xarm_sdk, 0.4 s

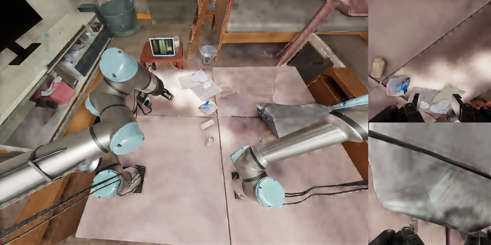R 453 -982 91, 4 11 -99, 100 1 5, 68. L 437 112 334, 46 -21 -86, 59 80 12, 56. Camera 69 -1 766, 42 4 -91, 4 -100 -2
right.set_servo_cartesian([453.1, -981.8, 91.0, 177.4, -6.1, 90.9])
right.set_gripper_position(660)
left.set_servo_cartesian([437.0, 112.1, 333.7, 171.9, 29.4, 139.6])
left.set_gripper_position(548)

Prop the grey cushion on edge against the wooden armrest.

right.set_servo_cartesian([454.8, -960.1, 93.3, 177.4, -7.0, 90.9])
right.set_gripper_position(655)
left.set_servo_cartesian([440.5, 81.0, 323.9, 170.9, 29.5, 135.6])
left.set_gripper_position(549)
